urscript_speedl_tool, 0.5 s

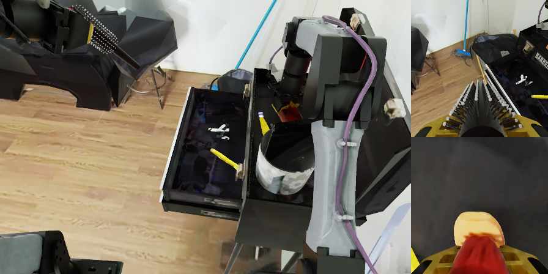R 228 551 542, 1 100 -4, 97 0 25, 12. L -216 242 444, 45 51 73, 82 9 -56, 13. Camera 571, 0 78 62, 100 0 0

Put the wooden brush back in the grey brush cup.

speedl(in_tool([0.001, 0.003, -0.048, -0.02, 0.08, 0.00]), a=5) # right
rq_move(255) # right
speedl(in_tool([0.000, 0.000, 0.000, 0.00, 0.00, 0.00]), a=5) # left
rq_move(255) # left
